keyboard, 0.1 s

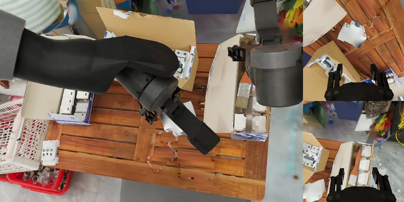R 60 614 298, -1 82 58, 100 0 2, 61. L -137 651 194, -10 99 13, -72 2 -69, 61. Camera 839, -24 92 30, 97 25 0

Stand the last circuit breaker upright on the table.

R> x1 L> d2 f11 s4 e4 x1
